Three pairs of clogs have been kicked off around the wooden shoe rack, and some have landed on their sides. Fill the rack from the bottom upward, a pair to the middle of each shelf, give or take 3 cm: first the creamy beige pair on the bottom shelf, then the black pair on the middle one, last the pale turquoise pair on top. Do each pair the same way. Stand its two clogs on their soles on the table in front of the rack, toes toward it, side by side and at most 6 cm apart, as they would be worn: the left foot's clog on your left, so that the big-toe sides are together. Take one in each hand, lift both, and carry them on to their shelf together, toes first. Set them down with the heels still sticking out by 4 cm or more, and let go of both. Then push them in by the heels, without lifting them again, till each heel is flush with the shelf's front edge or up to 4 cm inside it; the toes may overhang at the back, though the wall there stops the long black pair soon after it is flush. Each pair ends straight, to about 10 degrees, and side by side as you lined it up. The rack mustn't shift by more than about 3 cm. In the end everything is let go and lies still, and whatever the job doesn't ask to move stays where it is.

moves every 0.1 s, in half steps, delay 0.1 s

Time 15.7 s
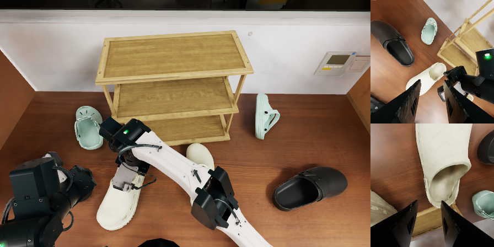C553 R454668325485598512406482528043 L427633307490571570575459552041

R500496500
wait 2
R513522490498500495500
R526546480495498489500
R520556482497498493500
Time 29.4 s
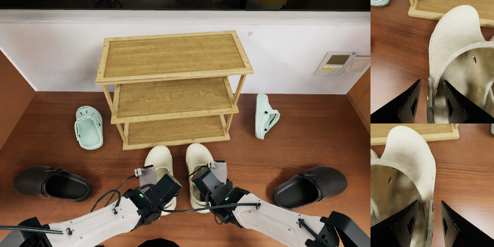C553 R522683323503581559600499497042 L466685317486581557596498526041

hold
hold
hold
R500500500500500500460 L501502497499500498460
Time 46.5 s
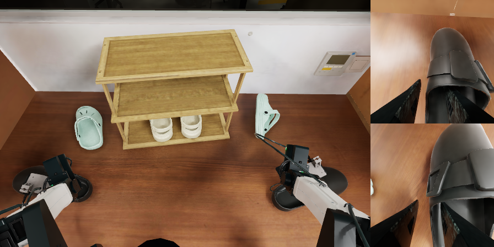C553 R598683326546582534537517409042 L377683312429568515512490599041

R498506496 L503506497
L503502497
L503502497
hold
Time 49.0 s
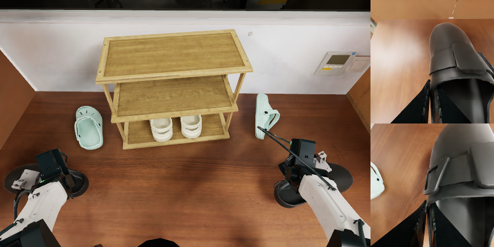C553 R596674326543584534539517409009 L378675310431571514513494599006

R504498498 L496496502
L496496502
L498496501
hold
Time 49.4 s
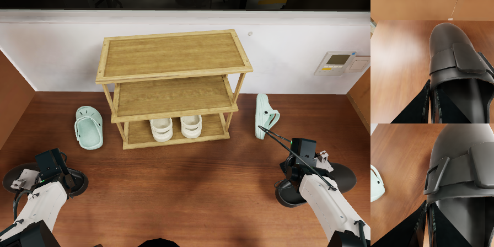C553 R597673325545583534538516409009 L378674310430570514513492599006

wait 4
L517476499503506501495
L536454497505512502495
L582458496500528496495
L617478502493542490495
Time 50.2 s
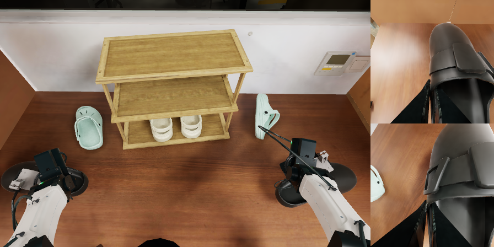C553 R597673325545583534537516409009 L381669309430569518516491598006

L647502504485556485495
L662518504481564482495
L667528500477570484495
L663530492478572486495
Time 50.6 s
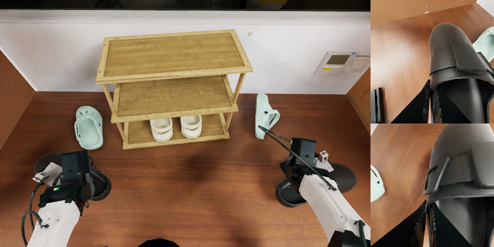C553 R597673325545583534537516409009 L405664311442574535547495588006

L655532483477572488495
L650532477476572491495
L644534470474572496495
L643534466474574501495
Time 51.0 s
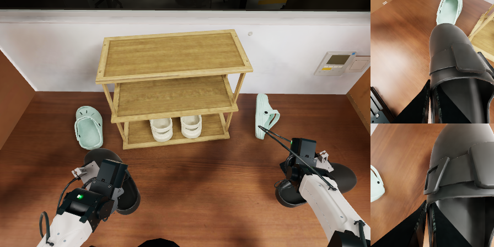C553 R597673325545583534537516409009 L428665311461579548577499564006

L645534472476570506495
L648534477479568512495
L658534495490554511495
L668532512502544505495
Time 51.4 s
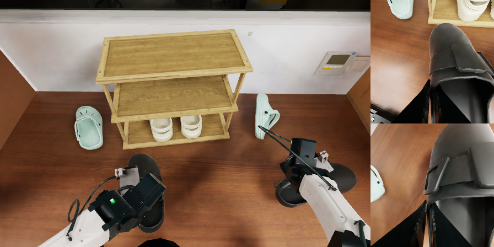C553 R597673325545583534537516409009 L458669308483583553598507521006

L663532532513526501495
L651532544520512500495
L620538547522498499495
L597544544522492501495
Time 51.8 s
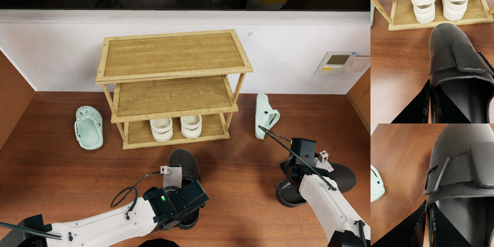C553 R597673325545583534537516409009 L489673314497578562600501504006

L560550532518490501495
L538554522514492502495
L518546511510494502495
L511540506507496501495
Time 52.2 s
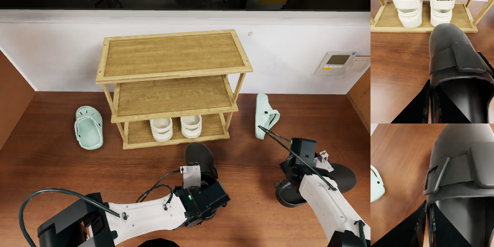C553 R597673325545583534537516409009 L501679320499571570600495507006

L502530499
L491528495500500509495
L487530491499500512495
L487530491497500512495
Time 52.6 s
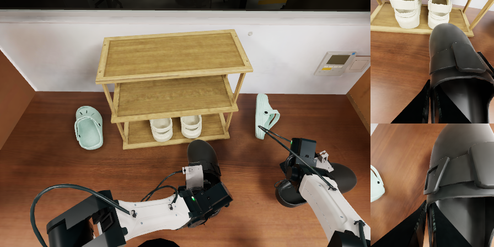C553 R597673325545583534537516409009 L504680322500569573599490509006

L487530491497500512495
L487530491496500511495
L487524491496502511495
L488516492497500508495
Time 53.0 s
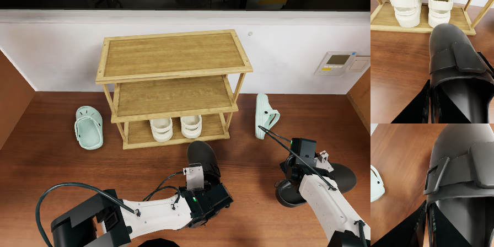C553 R597673325545583534537516409009 L504681322499569572599492509006

L489512494498500505495
L489512494
L492508497
L497504499
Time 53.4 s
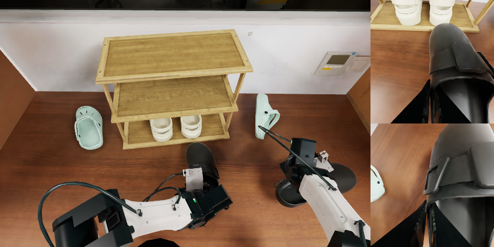C553 R597673325545583534537516409009 L503683321497569572599495509006

hold
hold
hold
L500498500500500500537
L499498498500500500537
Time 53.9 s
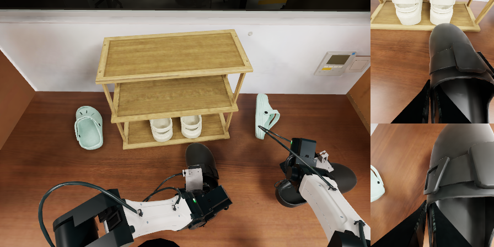C553 R597673325545583534537516409009 L502683321497570572599495509006

R499500498 L501498497500500500523
L503500497
R499498498 L508472479498502496500
L516444462499502492500
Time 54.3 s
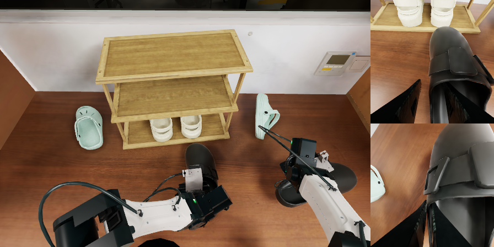C553 R597673325546582534537517409009 L502683321496568573599495510042

R479474498502492499492 L517422460502502486500
R462448498505486498492 L522404470505498476500
R413440493501466497492 L486408493499492483500
R377446494495452498492 L457416511493490490500
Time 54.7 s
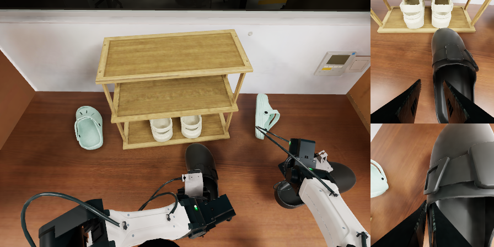C553 R593669324544582536542517411009 L501675314495569572600498508042

R347454492489438496492 L421422533483482497500
R336458491489432494492 L390426552474476501500
R334456487492430493492 L374430561468470501500
R335456484494430492492 L370436558465470500500
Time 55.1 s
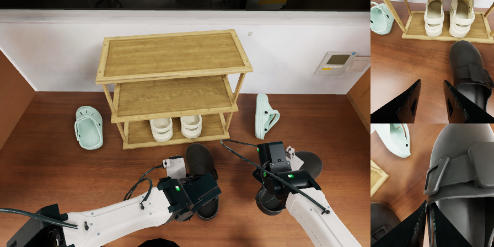C553 R569664321531585542569511428009 L486665318484573566598503521042

R340456480498432490492 L367442555465468496500
R343458477500434489492 L362446549466468493500
R347466468500436485492 L370452539469470490500
R351472462498436481492 L380460530471472489500
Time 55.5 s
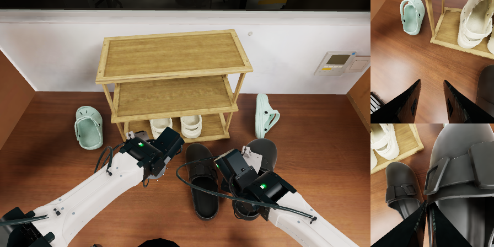C553 R535658316510586549595505471009 L456655329464583543587514547042

R354480458499438478492 L407478518474480490500
R354488458501440478492 L426490507477486488500
R353512461502446479492 L466496502484496490500
R355530466502452479492 L490496502491502491500
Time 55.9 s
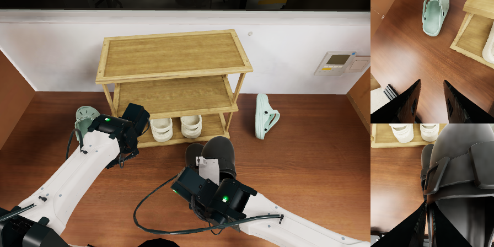C553 R508656307498587549600498508009 L438651332459587526579520558042

R357558490503468492492 L508498503496504491500
R358576511503482503492 L508496503498502490500
R376590532500498515492 L506496504498502490500
R386598540497506523492 L506496504498502490500
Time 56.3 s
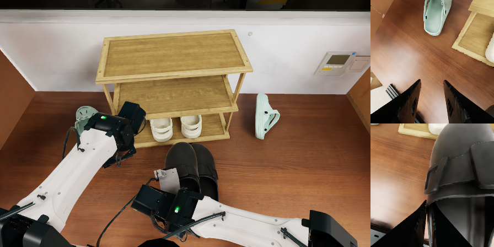C553 R482666305489586549597498525009 L437651332460588524579520558042

R412588538496508526492 L503498503499502492500
R433580530495510524492
R462558524497508517492
R485550515497508508492
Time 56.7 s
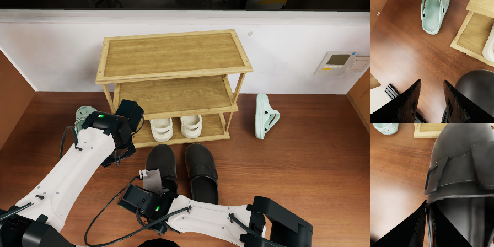C553 R465677311474582551596516524009 L438651332463590524580518557042

R504542505496506500492
R512536501496504495492
R515534500495504494492
R513532501495502494492
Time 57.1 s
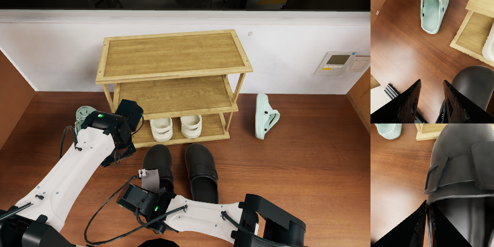C553 R463679312471581552595520522009 L438651332464590524581518556042

R513532501495502494492
R513532501495502494492
R513528501497502493492
R509516500
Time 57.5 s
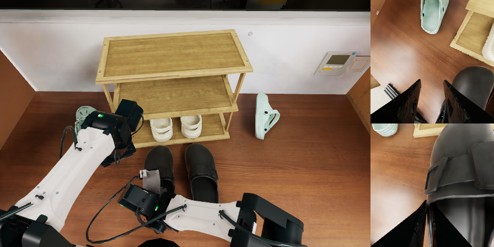C553 R464682312473582550596519521009 L438651332464590524581518556042

R503504501
hold
hold
R500500500500500500534 L500498500
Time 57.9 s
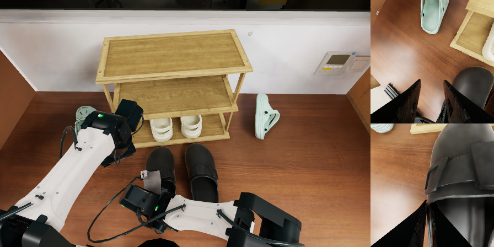C553 R464683312474582550596518521009 L438651332464590524581518556042

R500500500500500500534 L502498499
R502498499500500500522 L502500499
hold
R510464484502500504500
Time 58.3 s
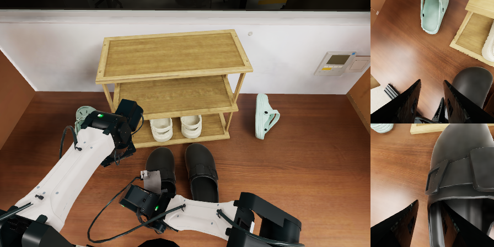C553 R464683312474582550596518521042 L438651332464590524581518556042

R519428469502500505500 L501500497
R546422455503502503500
R561428451504502505500
R598456460510504498500
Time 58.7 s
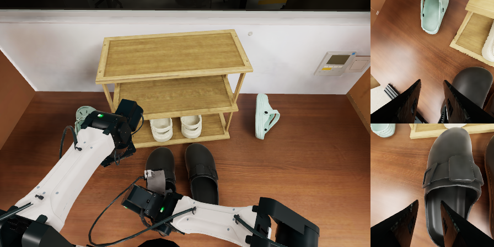C553 R470675309475582551596517520042 L438651332464590524581518557042

R627472476517506494500
R647472495526512495500
R655466509533514496500
R655468522536520493500 L495536436504502509500
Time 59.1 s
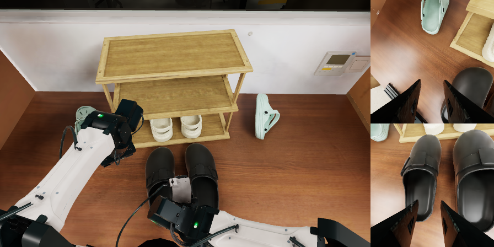C553 R491671304479579558598514516042 L437651332463590524580518557042

R654474525536522488500 L493570376507506516500
R638492524529522481500 L519576371532518518500
R625506520522520477500 L543562410558526516500
R585508523518514481500 L577548441565538508500
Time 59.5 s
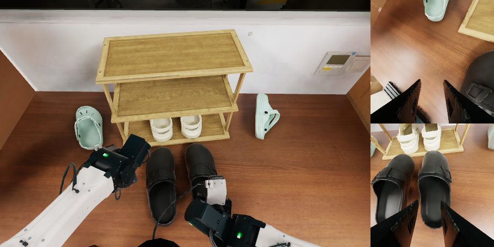C553 R515668308490568572599509505042 L440661314460585535584519550042

R555502526515510489500 L596540450563544503500
R524496520510504493500 L600530464551540492500
R512498508506500493500 L592524472544532485500
R504500500502496495500 L569514489533516481500
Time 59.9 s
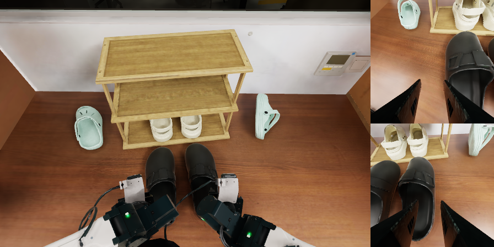C553 R524669311498564577600505498042 L458669305477570568596507526042

R504500498 L549512502523508483500
R504502498 L523510507513500490500
L505510502
L497510499
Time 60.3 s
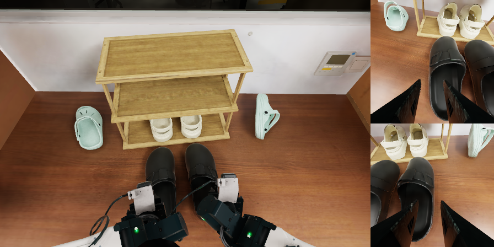C553 R524669311499563577600503499042 L467669304488563577598494520042

L499510498
L499510498
L499510498
L499508498
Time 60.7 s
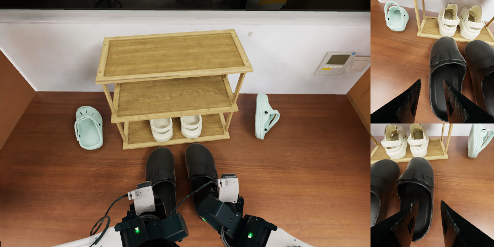C553 R524669311499563578600502500042 L467670304487562577598494521042

L499504498
hold
hold
hold
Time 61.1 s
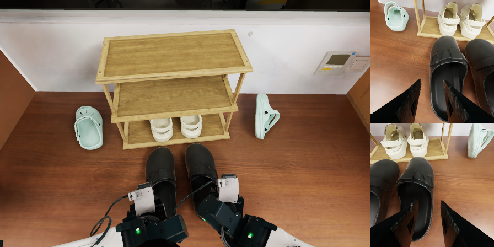C553 R525669311499563578600502500042 L467671304487562577598495520042

R506536499497500493500 L492532501498500510500
R511572500494500483500 L484564503494498520500
R513584505493500479500 L480570509494498520500
R512570512494500481500 L483556516496500515500
R506544524500500489500 L487538525499500507500
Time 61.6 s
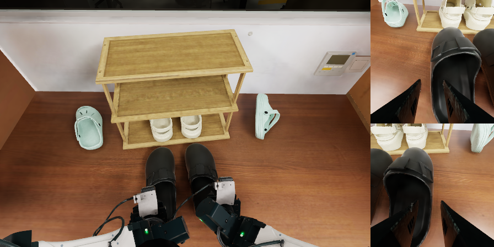C553 R525678312502564577600498500042 L466680305484562577598500521042

R500536529501500493500 L486532528497500508500
R499526527501498497500 L489522529497502508500
R497518528502496499500 L495514528498502505500
R497510517 L497510517495504504500
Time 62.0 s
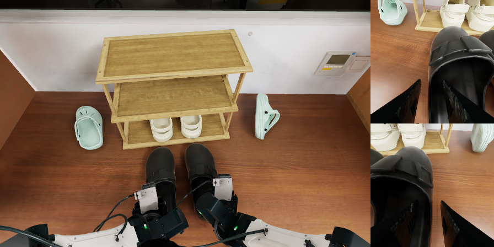C553 R524682318503561579600499497042 L466684310484560578597497522042

R497512503496494495500 L494510507494504505500
R498512496496496495500 L495508502494504505500
R498510496 L496506502495502502500
R498510496 L498504501
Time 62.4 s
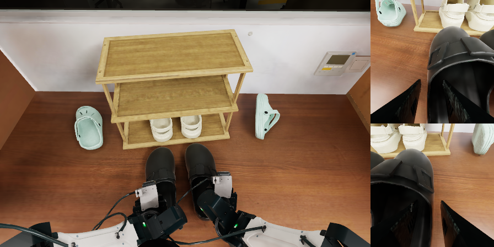C553 R524682320502561579600499499042 L466685311484560578598499521042

R498508496 L498504501
R498506496
R497504499
R497504499
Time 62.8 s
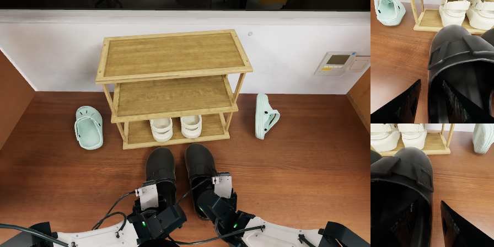C553 R524683319502561579600498499042 L466685312484561577598500521042

hold
hold
hold
hold
R498498501500500500460 L500498500500500500460
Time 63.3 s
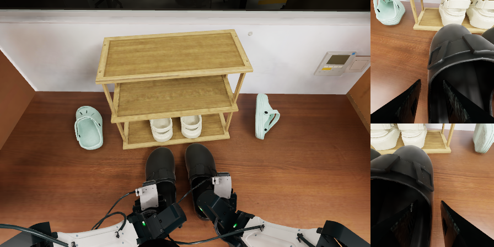C553 R524684319502562579600498499042 L466685311484562577598500521042

R500498500500500500460 L500498500500500500460
R500498500500500500484 L501498502500500500483
R499500498498498501492 L503498503501500497492
R497500499498498501493 L503498501501500497492
